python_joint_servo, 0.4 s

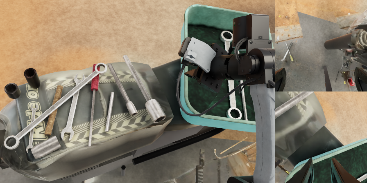R joints -10 94 119 -85 -21 -64, 354 -310 208, 52 27 -81, 77 -55 32, 28. L joints 13 78 98 -83 5 12, 280 358 168, 46 1 -89, -1 -100 -1, 98. Camera 60 -7 752, 42 -24 -88, -26 -96 13
right.servo_j([-0.181, 1.635, 2.070, -1.481, -0.367, -1.115])
right.gripper.move(0.028)
left.servo_j([0.224, 1.360, 1.714, -1.453, 0.095, 0.217])
left.gripper.move(0.098)

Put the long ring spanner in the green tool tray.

right.servo_j([-0.055, 1.632, 2.038, -1.478, -0.403, -1.255])
